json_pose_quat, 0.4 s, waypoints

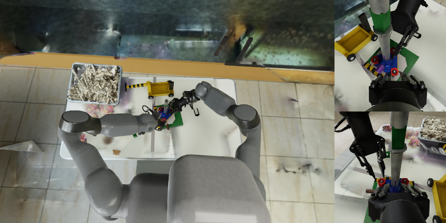R 492 57 115, -23 67 -71, 94 35 2, 33. L 434 72 109, 36 -29 -89, -63 -78 1, 28. Camera 70 47 1388, 32 0 -95, 5 -100 1
{"right": {"position": [0.492, 0.057, 0.115], "rotation": [0.308, -0.524, -0.762, -0.226], "gripper": 0.033}, "left": {"position": [0.434, 0.072, 0.109], "rotation": [0.082, 0.916, -0.321, 0.225], "gripper": 0.028}}

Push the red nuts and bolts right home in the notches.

{"right": {"position": [0.487, 0.056, 0.114], "rotation": [0.310, -0.522, -0.763, -0.222], "gripper": 0.000}, "left": {"position": [0.434, 0.074, 0.105], "rotation": [0.107, 0.879, -0.406, 0.225], "gripper": 0.032}}
